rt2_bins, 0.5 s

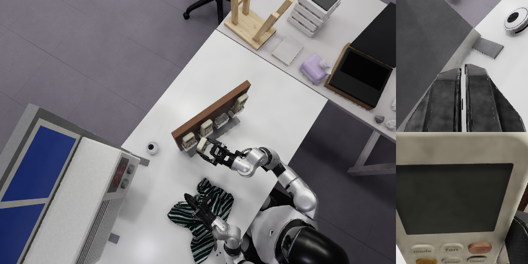R 408 -118 285, 94 1 -35, 3 -100 5, 46. L 363 64 185, 97 -18 -19, -26 -68 -69, 0. Camera 352 8 1089, 12 -19 -97, -85 -53 0

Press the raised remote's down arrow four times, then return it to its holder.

0 115 83 139 131 110 102 252 126 132 126 129 131 129 255
